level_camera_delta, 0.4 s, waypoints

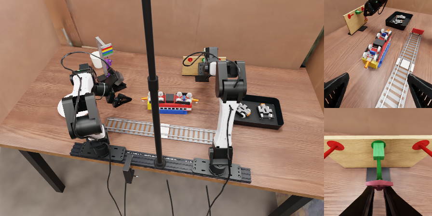R 239 799 980, 4 64 77, 100 -1 -4, 13. L -160 725 727, 83 46 32, 36 1 -93, 89. Camera 919, 0 75 66, 100 0 0

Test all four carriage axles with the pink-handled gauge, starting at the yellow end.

R500510520500499501487 L500500500500500500499
